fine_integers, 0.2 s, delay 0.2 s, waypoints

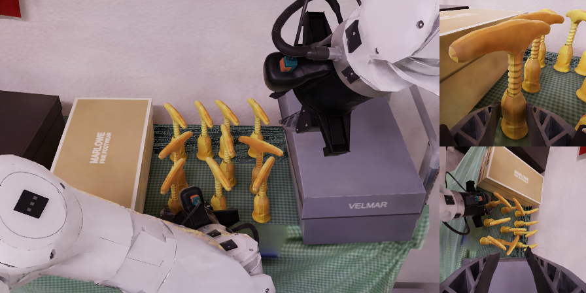R 487 -53 330, 48 39 -78, 81 16 57, 35. L 573 104 36, 82 39 -42, 42 -91 -1, 28. Camera 14 5 728, 71 3 -70, 3 -100 -2
48662,-5252,32979,16942,22650,9552,3482,57335,10395,3638,-24085,-5184,-15269,2757

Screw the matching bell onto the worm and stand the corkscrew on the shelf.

48664,-5262,32955,16927,22672,9535,3620,57307,10379,3594,-24086,-5144,-15273,3980
